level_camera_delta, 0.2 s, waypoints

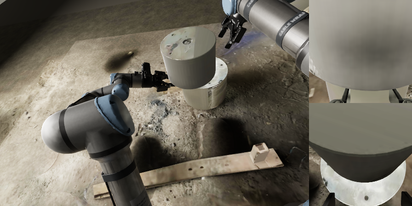R 184 527 717, -50 87 -5, -9 1 100, 88. L -69 685 693, 94 34 9, 10 0 -100, 56. Camera 848, -19 76 62, 97 24 0

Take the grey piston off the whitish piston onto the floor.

R500500500 L503501500500500500499
